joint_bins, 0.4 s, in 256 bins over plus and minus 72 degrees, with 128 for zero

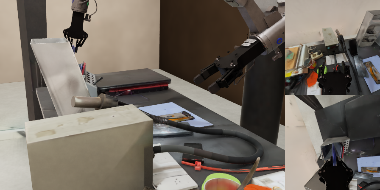R joints 52 31 -42 -48 138 -14 -74, 569 -367 212, 21 -4 -98, -96 18 -21, 13. L joints 36 14 3 -120 -8 28 1, 365 236 213, 81 -10 -57, -14 -99 -2, 70. Camera 709 778 384, -33 -90 -30, -94 34 0

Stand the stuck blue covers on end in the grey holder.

129 118 137 147 117 137 134 0 128 128 128 128 128 128 128 255
